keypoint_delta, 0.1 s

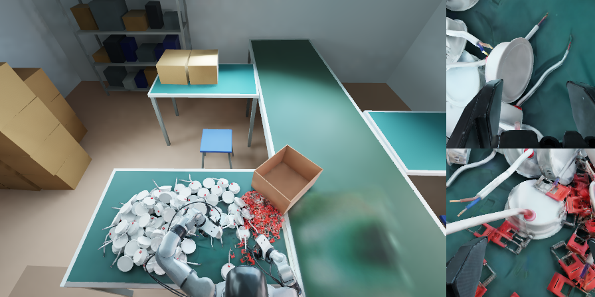R 131 1035 281, -56 54 63, 74 0 67, 76. L -73 993 314, 36 93 -11, -59 13 -80, 49. Camera 1085, -1 76 65, 100 1 0

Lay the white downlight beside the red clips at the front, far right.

R489515504499490507492488502 L514499514483502502480509494
